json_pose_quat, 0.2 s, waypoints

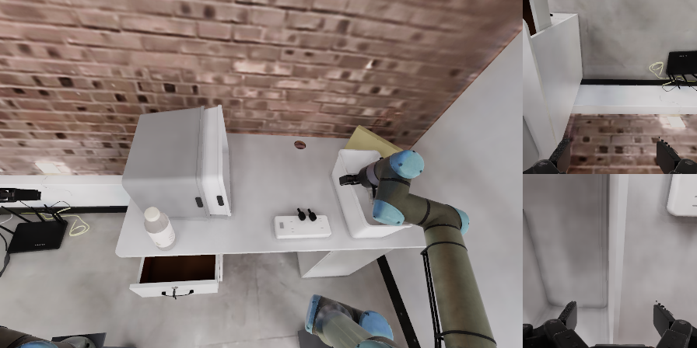R 475 -495 151, 42 -6 -90, 0 100 -6, 81. L 377 533 228, 49 0 -87, -1 100 -1, 88. Camera 0 -4 850, 58 -16 -80, -9 -99 13
{"right": {"position": [0.475, -0.495, 0.151], "rotation": [0.217, -0.005, 0.976, -0.031], "gripper": 0.081}, "left": {"position": [0.377, 0.533, 0.228], "rotation": [0.252, -0.005, 0.968, -0.003], "gripper": 0.088}}

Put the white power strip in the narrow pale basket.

{"right": {"position": [0.475, -0.495, 0.169], "gripper": 0.087}}
